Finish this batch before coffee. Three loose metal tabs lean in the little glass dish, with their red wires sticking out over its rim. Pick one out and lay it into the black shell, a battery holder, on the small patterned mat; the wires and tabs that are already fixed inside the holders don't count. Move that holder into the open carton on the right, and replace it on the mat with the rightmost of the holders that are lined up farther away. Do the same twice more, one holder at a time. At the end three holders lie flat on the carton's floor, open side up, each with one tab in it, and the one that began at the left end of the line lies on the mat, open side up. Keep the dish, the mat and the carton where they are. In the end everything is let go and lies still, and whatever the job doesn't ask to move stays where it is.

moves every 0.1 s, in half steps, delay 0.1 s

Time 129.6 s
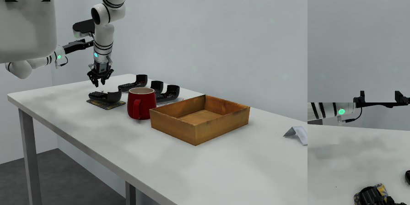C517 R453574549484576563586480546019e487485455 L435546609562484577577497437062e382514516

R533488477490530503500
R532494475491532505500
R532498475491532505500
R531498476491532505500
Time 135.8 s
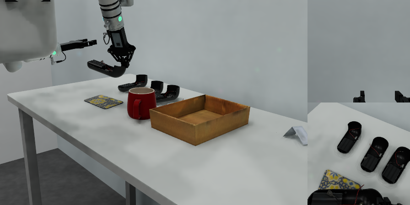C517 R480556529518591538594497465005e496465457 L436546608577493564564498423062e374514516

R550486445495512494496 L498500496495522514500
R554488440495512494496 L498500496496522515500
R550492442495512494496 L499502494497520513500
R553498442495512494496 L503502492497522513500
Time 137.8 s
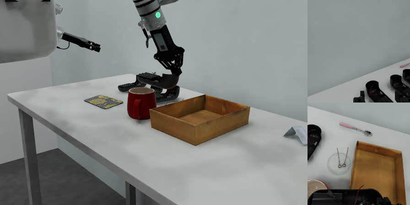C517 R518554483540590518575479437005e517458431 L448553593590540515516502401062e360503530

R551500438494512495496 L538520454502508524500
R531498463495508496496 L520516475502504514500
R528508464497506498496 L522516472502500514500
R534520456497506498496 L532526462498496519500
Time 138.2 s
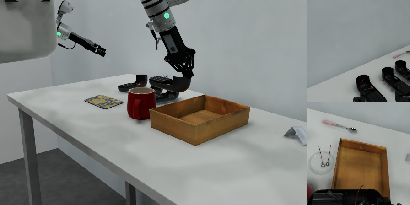C517 R526554474543589513571476434005e520459425 L454556586585552513513502401062e358504528

R545524442495510496496 L544526446500500523500
R526512470500506497496e507520468 L524514473502500514500
R515530484e502538474 L527510475503498512500
R508554486 L534520466499492517500
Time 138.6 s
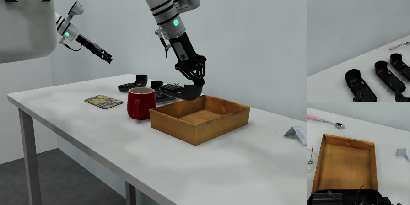C517 R533558467546588510567473431005e521462419 L460561578577562513516501401062e358504528

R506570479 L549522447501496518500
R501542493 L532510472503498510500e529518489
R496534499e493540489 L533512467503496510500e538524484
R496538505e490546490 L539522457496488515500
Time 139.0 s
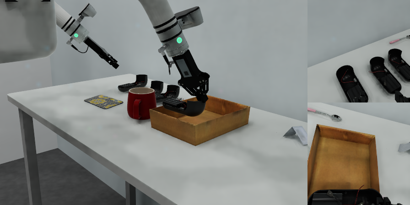C517 R534568465546588510567473431005e520470417 L466565571570570517522502402062e364507527

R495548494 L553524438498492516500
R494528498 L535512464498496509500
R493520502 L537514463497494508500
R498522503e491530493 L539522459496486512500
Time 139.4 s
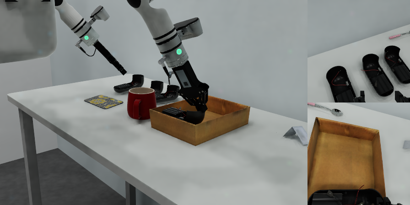C517 R534574465546588510567473431005e518476415 L473569563562576520528502404062e374511523

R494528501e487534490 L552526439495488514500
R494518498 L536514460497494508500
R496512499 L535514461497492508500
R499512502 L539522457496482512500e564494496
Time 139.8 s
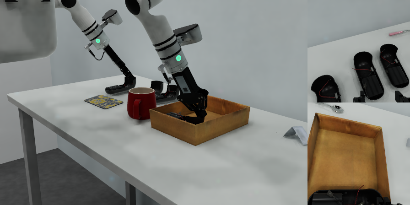C517 R534578464546588510567473431005e517480414 L480573555554581523537502407062e386512519

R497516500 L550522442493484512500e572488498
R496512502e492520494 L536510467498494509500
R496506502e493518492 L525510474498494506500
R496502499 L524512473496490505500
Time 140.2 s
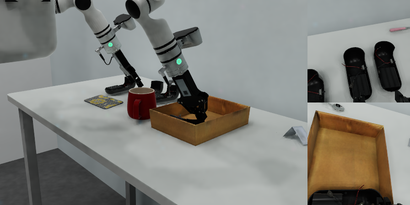C517 R534580465545589510567473431005e516482414 L487577547546585524545501411062e396511519

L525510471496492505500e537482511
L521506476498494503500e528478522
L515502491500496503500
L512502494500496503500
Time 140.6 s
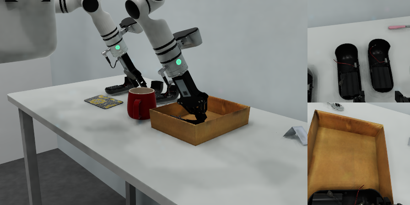C517 R534580464545589510567473431005e516483413 L490579543542587525550500414062e402508519

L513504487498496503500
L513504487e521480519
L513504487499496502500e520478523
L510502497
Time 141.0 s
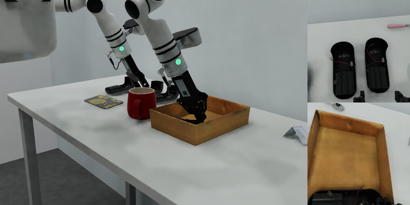C517 R533580465545589510567473431005e516483414 L492581540540588525553500415062e406506520

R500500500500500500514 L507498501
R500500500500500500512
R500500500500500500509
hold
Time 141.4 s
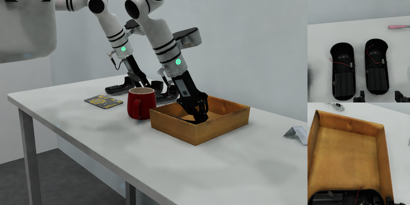C517 R533580465545589510567473431016e516482413 L493581540540588525553500415062e408505521

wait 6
R500486500 L508518503
R500470500 L518534506
R506448512504496505500 L525536510
R508434522507492511500 L531530509e538474504
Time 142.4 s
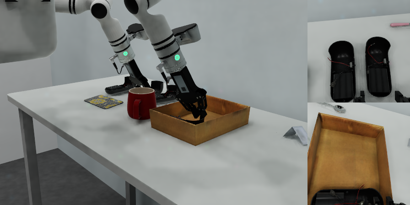C517 R532575466543590511569475432016e517479413 L495586542539588525554500416062e410503521

R512452517506496505500 L521516506e527474511
R511474531507494508495 L519502515
R504486556509490515495 L518504516
R513480568515492514500 L519506512
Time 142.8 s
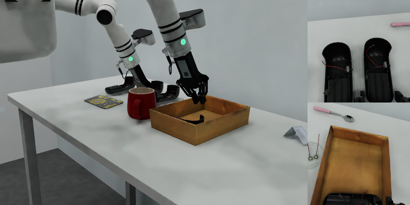C517 R533568474535592519575485436012e520473411 L499589544539588526554501416062e415500521

R508486565513492515500 L518504503
R507488566513490515500 L515502504
R508486565513492513500 L512502504e519482502
R507490541508496509500 L509500502e516482505
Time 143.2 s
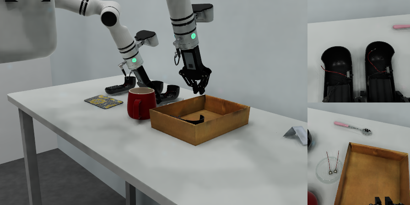C517 R534566487524593529581498441012e520470412 L501591544539588525553500415062e419498520

R503496515 L508494506500500500478
L504496508500500500478
L502498504500500500485
L500498503500500500485
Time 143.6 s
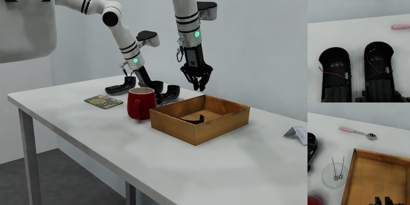C517 R534565488522593530581500442012e520470413 L502591544539589525553500415056e420496520

L500498503500500500485
L502484501
L502470501
L499478504
L494484508
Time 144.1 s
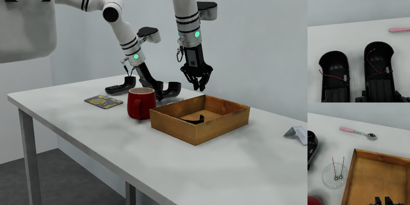C517 R534565489522593530581500442012e520470413 L503586544540588524553500415056e419495522

L495482504
L499480504
L498484506
L498486503
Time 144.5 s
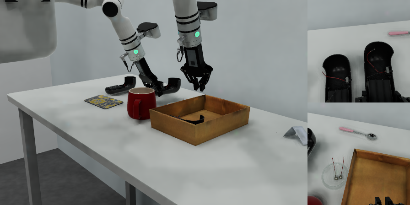C517 R534565489522593530581500442012e520470413 L502583544539589525553500415056e419494524

L497486500e498486519
L496488502e497484520
L501484506
L501490506
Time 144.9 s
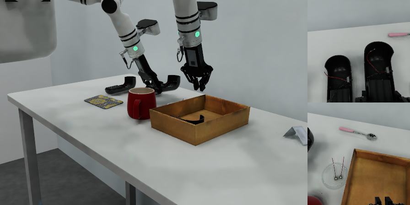C517 R534565489522593530581500442012e520470413 L502580545539589525553500415056e418493527

hold
hold
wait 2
L476500502500512500490
L453502502500524500490
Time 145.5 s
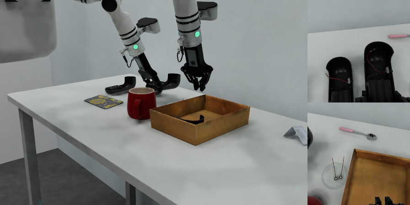C517 R534565489522593530581500442012e520470413 L502579543541588523549500413056e414493530

L426508511500528500490
L418508515500532500490
L446506514499518502490
L447504517499518502490
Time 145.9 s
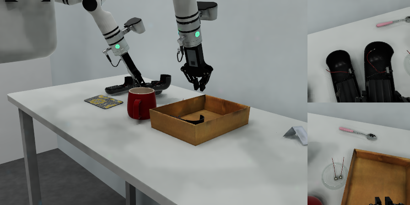C517 R534565489522593530581500442012e520470413 L489580545544589515531500405056e400494538

L441500505500532500490
L447504512500518500490
L448502515500518500490
L439500503498532499490
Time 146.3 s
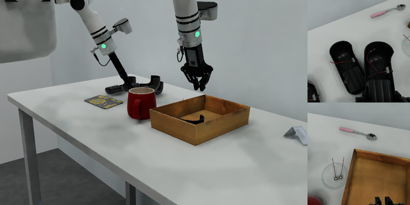C517 R534565489522593530581500442012e520470413 L480580544547588506511500401056e389492544

L449504511499516502490
L449502514500516500490e451490510
L440500502501532498490e443484511
L447504510497516500490
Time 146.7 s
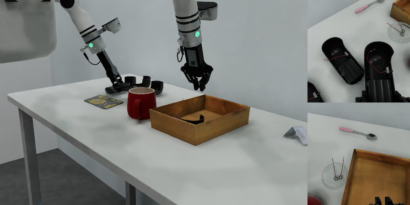C517 R534565489522593530581500442012e520470414 L468580545547588496490501400056e380488547

R487508520500496497500 L449504511499516502490
R474514540500490497500 L442502506500530500490
R473512535500490500500 L450504509499516502490
R472514539501490498500 L453510512497514500490
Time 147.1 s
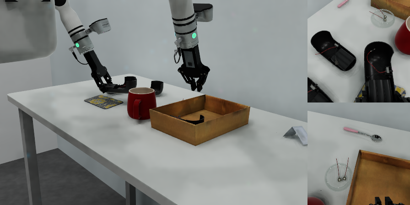C517 R531567494522592531584499445012e519472418 L458581546545589489476500403056e372485548

R466520550500488497500 L446518504498528499490
R453520560501486498500 L453526509499518502490
R461516551501488498500 L475526503499508502490
R469514540501490498500 L491520498498506499490
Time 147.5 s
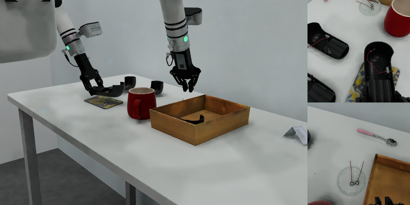C517 R526570503521592533587497451012e516475425 L451585547543589483461501408056e369485548

R482508524501494498500 L495514496
R482508519500494500500 L500510497
R485510519500494500500 L502508497
R481508521 L501508498
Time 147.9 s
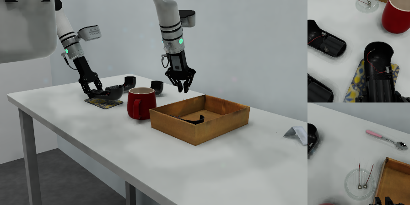C517 R523572507521592534589497455012e514476429 L450587547543588482460500408056e369487547

R482508517500496500500 L501506498
R485506516 L501506498
R486506515500494500500 L503506500
R486506515 L502506501
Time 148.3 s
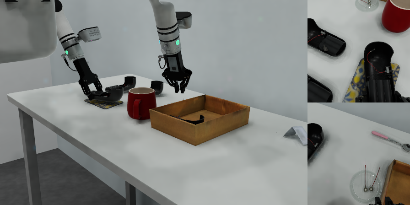C517 R521573510520591535590496457012e513477432 L450588547543588481460500408056e369488547

R487506513500496500500 L503506500
R488504509 L503504500
R492502504 L501502498500500500514
R494502501 L501500498500500500507
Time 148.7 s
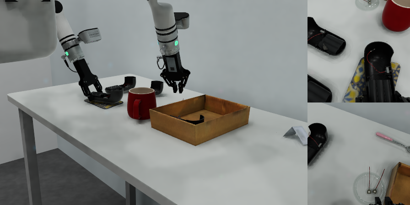C517 R521573512520591535591496459012e512477433 L450589547543588481460500408056e370488546

R494502501 L501500498500500500506
R494502501
R494502501
R496502502
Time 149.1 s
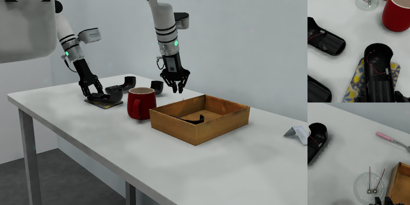C517 R520573512520591535591496459012e512478433 L450589547543588481460500408062e370488546

hold
hold
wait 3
R506510522507500498500 L491478505
R514522544512500494500 L479456511
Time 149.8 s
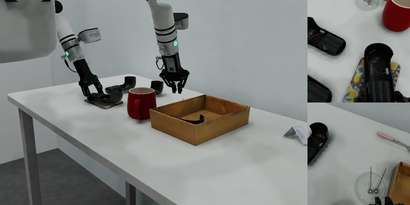C517 R521574514521591537591496459012e511479434 L450587546543588481460500409062e368487547

R516532555515500494500 L464452527500488500500
R513534561515500494500 L457456535500474500500
R507526543511500496500 L465472529502478501500
R502526537510498497500 L462482539503478502500
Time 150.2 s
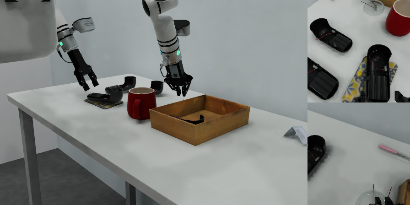C517 R524580524525586545591496458012e505485438 L444579551545588486471499404062e360481548

R509532540511500496500 L455484551502470501500
R510534533507500498500 L447486562502464501500
R499530527 L445488561502464501500
R500522520 L446490560502466501500
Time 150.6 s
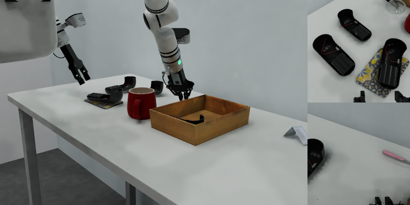C517 R527586530527583549591495459012e498489443 L436576560547588496494499400062e353476547

R496518515 L445490561502466501500
R494510508500502503489 L465494539502480501500
R495504504500502503489 L483496515502494501500e486502492
L498498503e495506494
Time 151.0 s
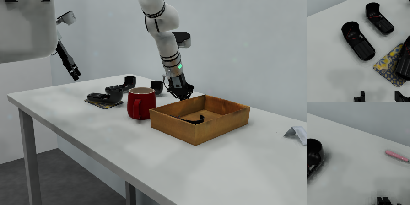C517 R527588532526583549591496459001e493490447 L429574569547588504509500400062e348474545

L497502498
L497502498
L496502499
R498492499
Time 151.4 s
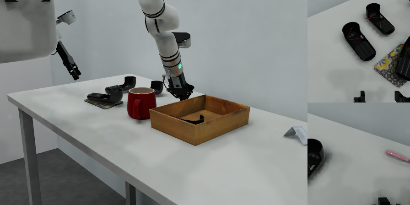C517 R527588532526583549591496459000e494490447 L429574568546588504509500400062e348475545

R497486498
R506474495
R511466493
R507458498
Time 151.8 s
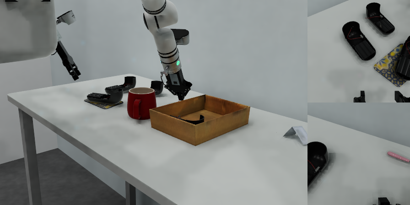C517 R525583533525583550591498458000e498488445 L429575568546589504509500400062e348475544

R502460497
R501464498
R504478498
R500488500
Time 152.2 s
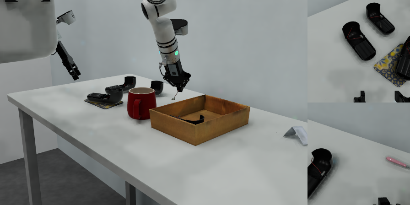C517 R524577533525583550591497459000e502484443 L429575568546589504509500400062e348475544

R493492499
R489492501
R493494499
R493494499
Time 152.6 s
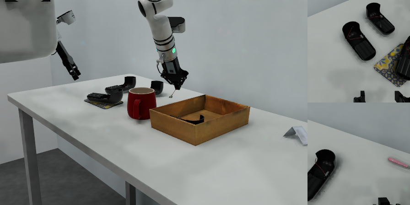C517 R521576533525583550591497458000e502484443 L429575568546589504509500400062e348475544

R492492501
R492492501
R497494500
R504498498
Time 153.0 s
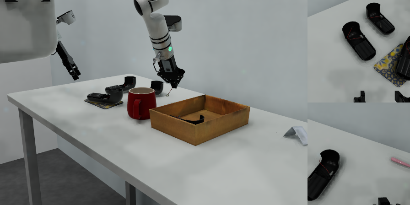C517 R519575534525583550591497459000e502483443 L429575568546589504509500400062e348475544

R507498498
R507498498
R507500498
R507500498
R504500498
hold
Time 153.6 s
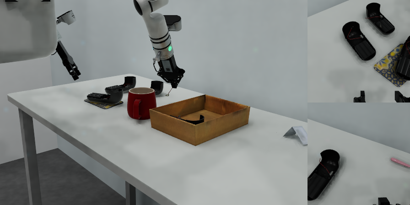C517 R519575533526583549591497459000e502483443 L429575568546589504509500400062e348475544

hold
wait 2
R475496506504488498500
R450492512508476493500
R434492517509468492500
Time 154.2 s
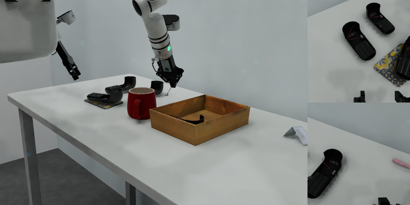C517 R515574534523581553594495466000e503484442 L429575568546589504509500400062e348475544

R431492517509466492500
R431490517511466493500
R429490516512466491500
R429490516512466491500
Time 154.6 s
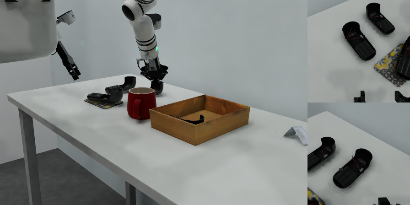C517 R501572538514576564599490489000e504485439 L429575568546589504509500400062e348475544

R425492518511464493500
R422492518511464493500
R422490518511464493500
R420492519511464493500
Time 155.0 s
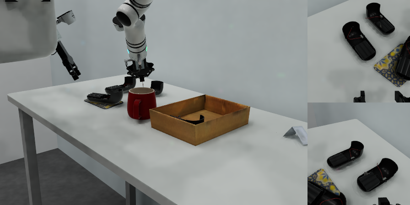C517 R487570541502570571598484514000e504486439 L429575568546589504509500400062e348475544

R421490520511466493500
R420490519511464493500
R422490518511464493500
R424488520511466493500
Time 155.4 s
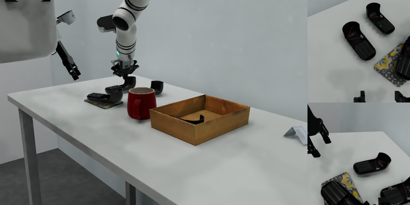C517 R472569545487565575590477536000e502486441 L429575568546589504509500400062e348475544

R422488518511464493500
R421498517511464493500
R425506518511466493500
R447506510505478496500
